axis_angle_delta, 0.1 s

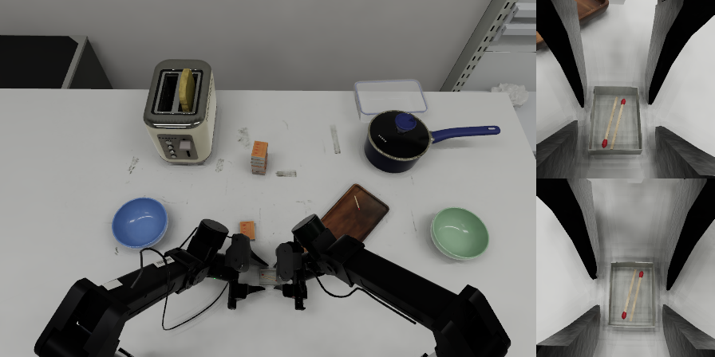R 228 -5 14, 0 58 -81, 100 -1 0, 47. L 229 35 14, -3 -81 -58, -100 2 2, 56. Camera -14 23 902, 50 0 -87, 0 -100 1

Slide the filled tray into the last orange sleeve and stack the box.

right position: -0.1 0.0 -0.1; rotation: -0.74 0.29 -0.61 0.2; gripper: 4.4
left position: 0.3 1.3 1.4; rotation: 0.05 0.00 1.00 6.6; gripper: 5.7
